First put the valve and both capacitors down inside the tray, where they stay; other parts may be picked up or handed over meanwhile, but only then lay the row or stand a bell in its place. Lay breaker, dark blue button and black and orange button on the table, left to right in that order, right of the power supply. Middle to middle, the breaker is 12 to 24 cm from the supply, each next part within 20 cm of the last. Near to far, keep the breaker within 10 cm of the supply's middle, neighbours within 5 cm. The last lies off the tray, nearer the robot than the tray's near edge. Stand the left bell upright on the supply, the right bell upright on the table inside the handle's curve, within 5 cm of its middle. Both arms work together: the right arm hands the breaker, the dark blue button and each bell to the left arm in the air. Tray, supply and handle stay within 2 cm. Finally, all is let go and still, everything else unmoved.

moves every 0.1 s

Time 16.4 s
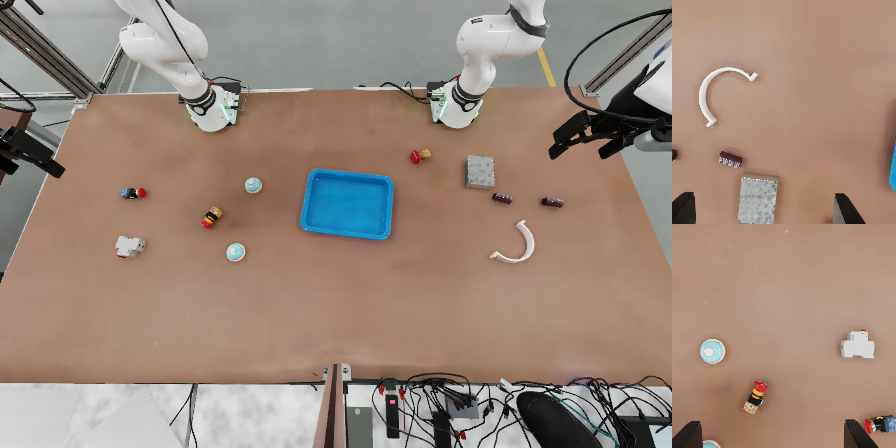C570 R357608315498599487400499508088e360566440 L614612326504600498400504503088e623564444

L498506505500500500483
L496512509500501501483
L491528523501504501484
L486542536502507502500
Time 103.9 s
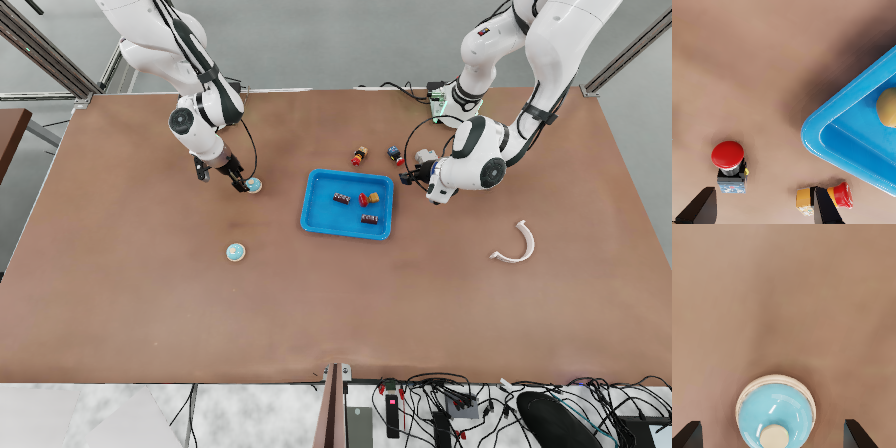C570 R409724374511599505464499593087e371568437 L560706374470582549415500448066e627572419

R501497501
R501497500
R501497500
R501497500
R501497500
R500497500
R500498500
hold
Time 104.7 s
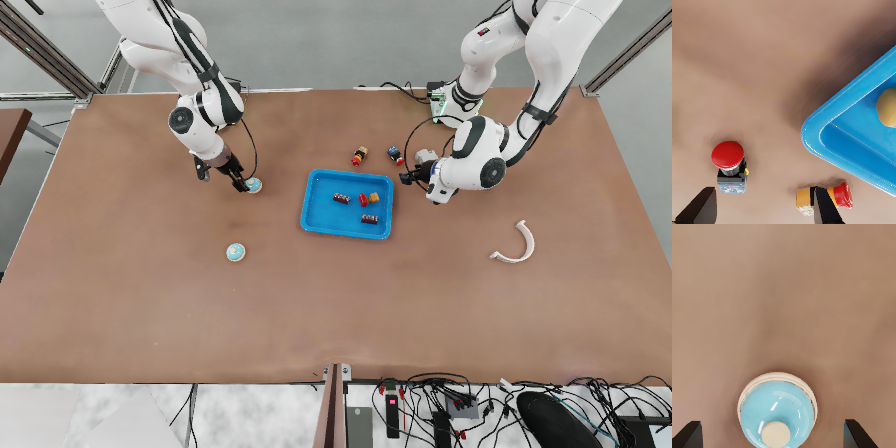C570 R409723374512599505464500593087e371567437 L560706374470582549415500448066e627572419

hold
hold
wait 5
R500505500 L492499500500499500523
R499510500 L484498499500498500523
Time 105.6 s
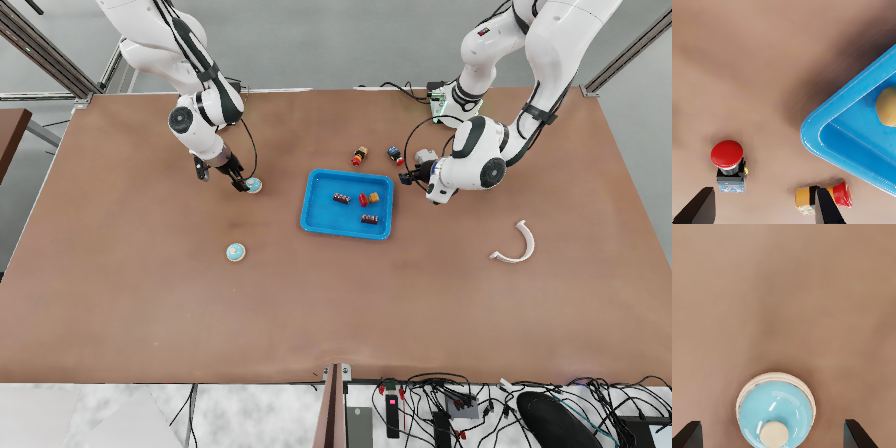C570 R409724374512599505464500593087e371567437 L559706374470582549415500448074e626572420

R499517500 L460495497500487500521
R499523499 L439492496500475499508
R498529497 L418490495500462498500
R498533496 L407489497501453497500
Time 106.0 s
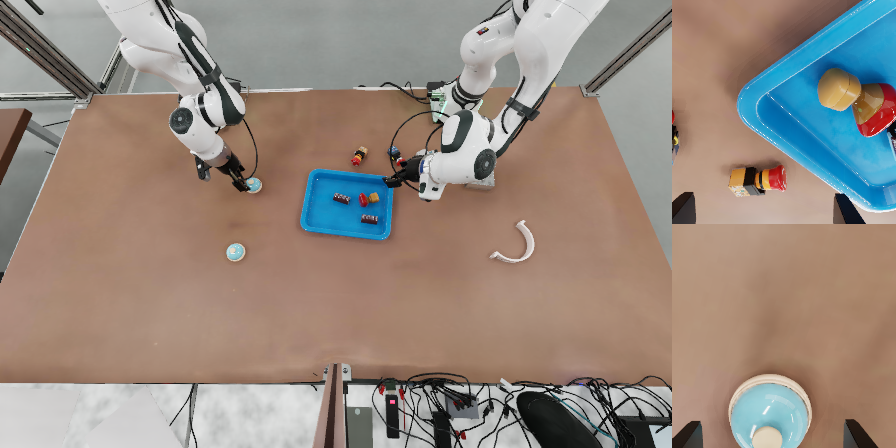C570 R409726375513599505465501594087e372568435 L540703371455580539433498426088e623571420

R498530495 L404488498501448496500
R499526494 L406487499501447496500
R501519493 L415487499501452496500
R503514491 L423487499502457497500
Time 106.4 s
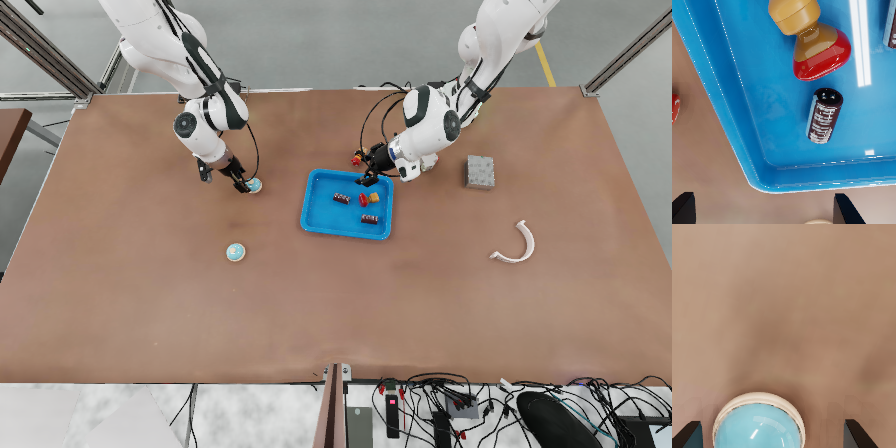C570 R407731377512599505464500593087e375570431 L512700370444582510480498402088e614571423

R504511490 L439489498502470499500
R505510490 L451492496503481501500
R504510490 L465495493504490502500
R504510491 L474498490504495502500
